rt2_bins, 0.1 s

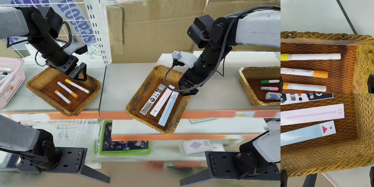R 253 -161 104, 8 17 -98, 80 -60 -4, 98. L 295 281 114, 18 -11 -98, -48 -88 1, 98. Camera -88 1 533, 57 4 -82, 3 -100 -2

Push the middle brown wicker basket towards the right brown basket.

0 128 130 127 128 128 130 0 128 127 127 128 129 126 0
